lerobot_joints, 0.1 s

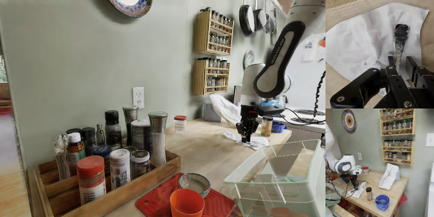R joints -3 -5 3 -170 1 166 14, 324 1 20, 0 0 -100, 27 96 1, 23. Camera 51 773 310, 74 -65 -19, -66 -75 1
{"j1.pos": -2.8, "j2.pos": -4.6, "j3.pos": 3.2, "j4.pos": -169.7, "j5.pos": 1.1, "j6.pos": 166.4, "j7.pos": 14.4, "grip.pos": 27}

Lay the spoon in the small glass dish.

{"j1.pos": -3.1, "j2.pos": -2.2, "j3.pos": 3.1, "j4.pos": -168.3, "j5.pos": 0.7, "j6.pos": 166.8, "j7.pos": 14.5, "grip.pos": 27}
